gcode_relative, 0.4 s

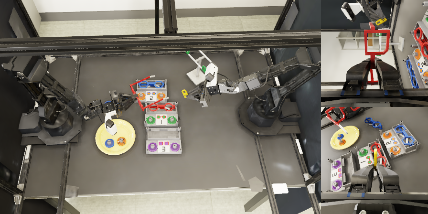R 45 -118 153, 18 86 -47, 92 -31 -22, 4. L 21 107 188, 32 -95 0, 1 0 -100, 7. Camera -628 38 1175, 52 -3 -86, -5 -100 0

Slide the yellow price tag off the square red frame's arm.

T1 G91 G1 X-7.5 Y-21.4 Z-16.3 A-13.0 B3.6 C6.3 S0.0
T2 G91 G1 X-11.4 Y-5.9 Z-4.8 A1.9 B1.1 C-9.7 S0.0
